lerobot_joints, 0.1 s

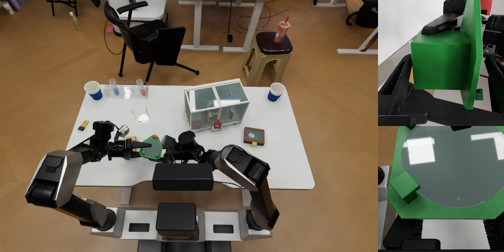R joints 54 118 -54 -44 29 -6, 231 116 127, 10 96 -26, 99 -13 -7, 49. L joints -7 94 -38 -3 -71 -39, 234 137 152, 11 -96 -27, 4 -26 96, 76. Camera -93 -26 896, 51 -1 -86, 0 -100 1
{"right_j1.pos": 53.5, "right_j2.pos": 118.1, "right_j3.pos": -53.9, "right_j4.pos": -43.7, "right_j5.pos": 29.1, "right_j6.pos": -5.5, "right_grip.pos": 52, "left_j1.pos": -6.8, "left_j2.pos": 93.6, "left_j3.pos": -37.7, "left_j4.pos": -3.2, "left_j5.pos": -71.1, "left_j6.pos": -39.4, "left_grip.pos": 81}

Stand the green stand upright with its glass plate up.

{"right_j1.pos": 53.3, "right_j2.pos": 118.4, "right_j3.pos": -53.5, "right_j4.pos": -45.2, "right_j5.pos": 29.7, "right_j6.pos": -5.8, "right_grip.pos": 38, "left_j1.pos": -3.5, "left_j2.pos": 94.1, "left_j3.pos": -41.4, "left_j4.pos": 9.1, "left_j5.pos": -73.2, "left_j6.pos": -29.5, "left_grip.pos": 82}
